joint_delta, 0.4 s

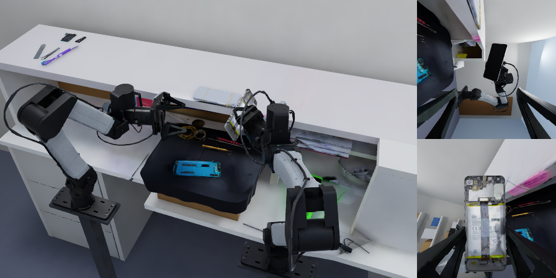R joints 24 55 35 6 -23 59, 285 -111 401, 65 72 -23, 17 -44 -88, 69. L joints -18 76 25 51 58 -90, 262 78 368, 25 -97 -1, 2 -1 100, 98. Camera -612 -325 1144, 70 25 -67, 34 -94 0

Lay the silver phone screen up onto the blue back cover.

R651650374890505786487 L460529514513460501501
